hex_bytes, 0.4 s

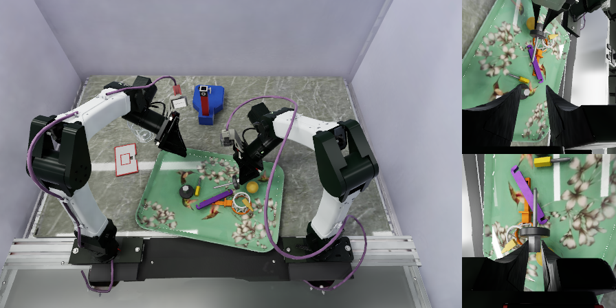R 42 797 403, -66 68 -31, 1 43 90, 18. L -131 711 455, 86 47 -20, 15 -61 -78, 37. Camera 878, 1 85 53, 100 -1 0

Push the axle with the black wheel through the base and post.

7F78078078137F5817F5280080080080080080090D
